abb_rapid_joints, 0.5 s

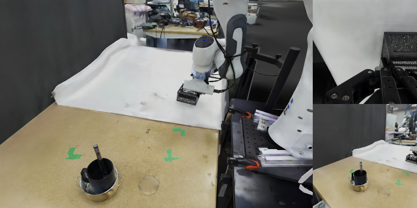R joints 5 36 -40 -146 -49 185 117, 351 -276 70, -1 -35 -94, 99 -10 2, 4. Camera 324 585 622, 23 -77 -59, -96 -29 0
MoveAbsJ [5.3,36.0,-40.1,-145.9,-49.4,185.4,117.4], vmax, fine, tool0;
g_MoveTo 3.5;

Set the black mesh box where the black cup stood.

MoveAbsJ [5.3,32.2,-40.4,-148.2,-49.8,183.2,114.8], vmax, fine, tool0;
g_MoveTo 0.0;
